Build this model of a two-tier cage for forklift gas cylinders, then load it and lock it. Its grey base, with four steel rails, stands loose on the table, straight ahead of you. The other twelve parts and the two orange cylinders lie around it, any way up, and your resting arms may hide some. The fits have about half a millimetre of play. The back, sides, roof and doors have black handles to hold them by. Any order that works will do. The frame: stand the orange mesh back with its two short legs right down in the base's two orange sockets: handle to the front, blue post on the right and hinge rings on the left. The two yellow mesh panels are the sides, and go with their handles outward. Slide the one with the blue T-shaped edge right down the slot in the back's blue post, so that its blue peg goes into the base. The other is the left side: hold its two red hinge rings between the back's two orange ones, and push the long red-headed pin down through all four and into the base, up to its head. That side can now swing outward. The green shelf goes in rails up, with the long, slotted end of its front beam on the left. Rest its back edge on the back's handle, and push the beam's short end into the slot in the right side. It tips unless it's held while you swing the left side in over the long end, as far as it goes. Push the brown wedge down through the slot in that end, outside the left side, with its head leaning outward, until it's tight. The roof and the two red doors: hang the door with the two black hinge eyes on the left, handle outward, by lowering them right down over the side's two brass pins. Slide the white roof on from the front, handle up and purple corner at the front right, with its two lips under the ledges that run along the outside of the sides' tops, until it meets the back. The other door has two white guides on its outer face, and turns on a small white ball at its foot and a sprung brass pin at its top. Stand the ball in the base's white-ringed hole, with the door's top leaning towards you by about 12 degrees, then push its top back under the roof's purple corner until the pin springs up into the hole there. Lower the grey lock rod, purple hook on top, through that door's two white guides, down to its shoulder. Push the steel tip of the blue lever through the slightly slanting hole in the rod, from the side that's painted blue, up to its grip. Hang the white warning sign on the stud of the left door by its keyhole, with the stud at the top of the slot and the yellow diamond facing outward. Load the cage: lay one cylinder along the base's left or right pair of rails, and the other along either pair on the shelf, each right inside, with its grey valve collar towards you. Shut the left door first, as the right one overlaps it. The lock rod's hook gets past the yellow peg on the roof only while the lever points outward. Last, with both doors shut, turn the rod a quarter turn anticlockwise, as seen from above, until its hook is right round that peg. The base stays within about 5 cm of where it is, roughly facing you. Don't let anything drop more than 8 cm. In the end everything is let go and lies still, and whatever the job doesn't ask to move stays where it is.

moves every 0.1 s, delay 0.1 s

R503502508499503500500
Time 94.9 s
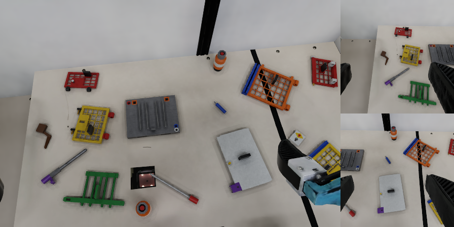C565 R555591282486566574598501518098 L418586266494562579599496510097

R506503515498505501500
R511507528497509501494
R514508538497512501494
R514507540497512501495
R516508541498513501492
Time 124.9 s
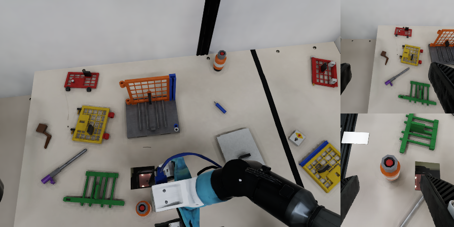C565 R487648260437576488481499598083 L418586266494562579599497510097

hold
hold
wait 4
R498504498500501500495
R495508496500501499495
R490516495500502499479
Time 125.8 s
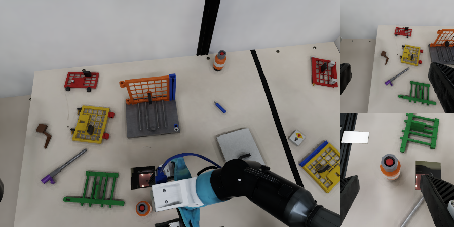C565 R487649260437577488482500598082 L418586266494562579599497510097

R486520495501504500480
R488515497501503500488
R489513498501502500490
R489511497500501501491
R489511496500501501494
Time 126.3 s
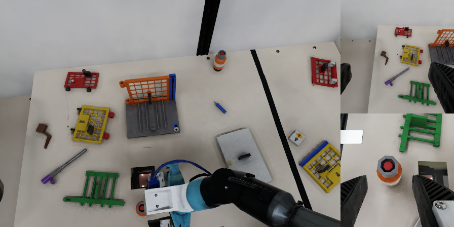C565 R483656259437577491486500599058 L418586266494562579599497510097

R492508497
R493506498
R493505498
R493506498
R492506498
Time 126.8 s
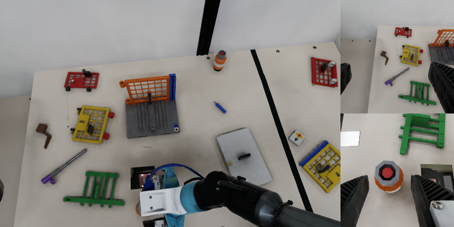C565 R480660259437577492488500599056 L418586266494562579599497510097

R493504498
R494503498
R494502499
R495500499
R496499499
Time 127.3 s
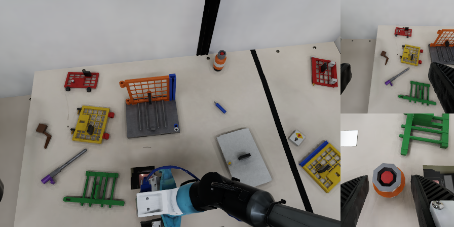C565 R478662258437577492488501599056 L418586266494562579599497510097

R497498499
R497498499
R497498499
R497498499
R498498500
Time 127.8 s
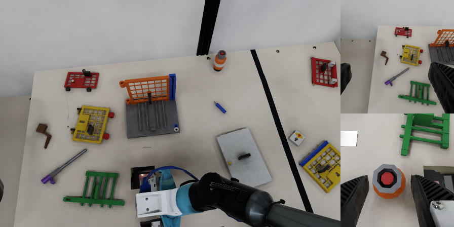C565 R478662258437577492487501599056 L418586266494562579599497510097

R498498500
R498498501
R499498501
R499499500
hold
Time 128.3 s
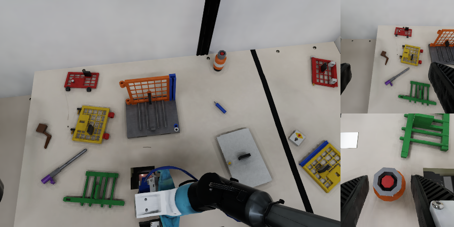C565 R477662258437577492487500599056 L418586266494562579599497510097

hold
hold
R500500500500500500460
R500500500501500500460
R501500500501500500460
R501500500500500500464
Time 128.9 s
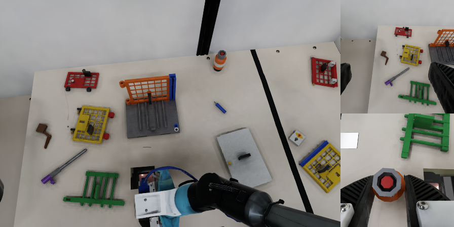C565 R477662258437577492487500599036 L418586266494562579599497510097

R501500500500500500464
R501500500500500500464
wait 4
R501495499
R501490499
R500482499501498499490
R498475499502496499490
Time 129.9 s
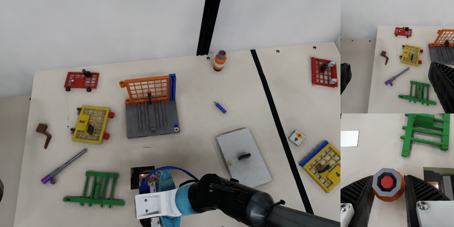C565 R478661258438578492486499599036 L418586266494562579599497510097

R497476500505491498490
R498482500507487497490
R500489501509483494490
R501492503511481493490
R503495507512482491490
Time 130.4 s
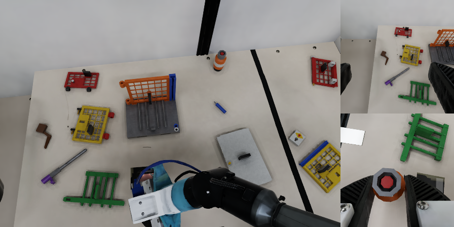C565 R478654259444582490468489594036 L418586266494562579599497510097

R505498510513482490490
R507499514513483489490
R509499517514484488490
R510498522515486487490
R511497525516487487490
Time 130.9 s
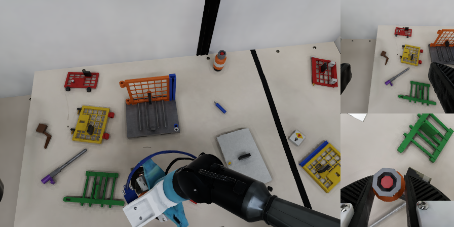C565 R481654264457590494446479581036 L418586266494562579599497510097

R511497529516488487490
R511498530517488486490
R510501530517488486490
R510504529517489486490
R508505529517489487490
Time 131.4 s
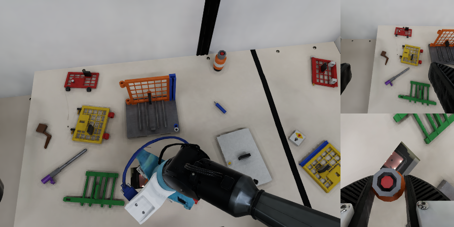C565 R486654275474596510427474564036 L418586266494562579599497510097

R507506529517488487490
R504504529517488487490
R502502530518488488490
R499499530518488488490
R497496530518487489490
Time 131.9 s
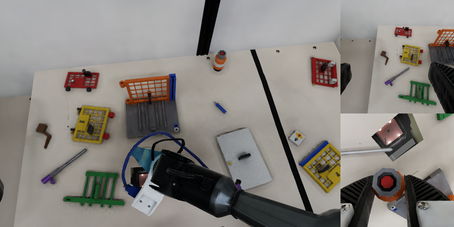C565 R489657287488595529413476543036 L418586266494562579599497510097

R494494530518487489490
R493492530518487489490
R490491529518487490490
R489489528519487490490
R486487526519486490490
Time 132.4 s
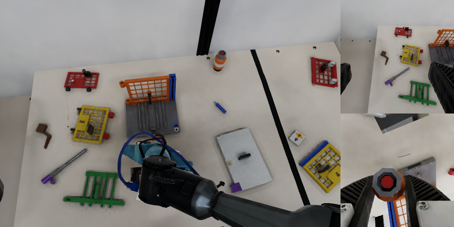C565 R487655298495587549403483519036 L418586266494562579599497510097

R483486526519486491490
R482486529518487491490
R481488533518488492490
R481494539515490494490
R482499540512492496490
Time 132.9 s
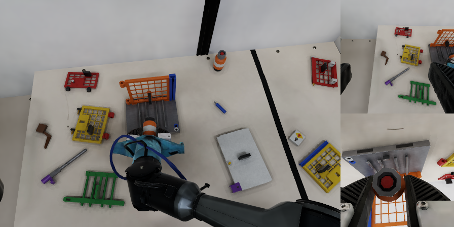C565 R482652309495574568400496497036 L418586266494562579599497510097

R485502537509494498490
R491500527506497499490
R494501522504499500490
R494502520504499500490
R494503519503499500490
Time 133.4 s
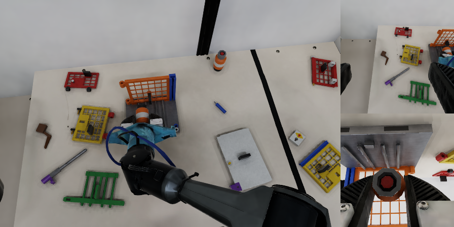C565 R477655320492568573401500489036 L418586266494562579599497510097

R495502518503499500490
R496501515
R497500514
R497499511
R497499510
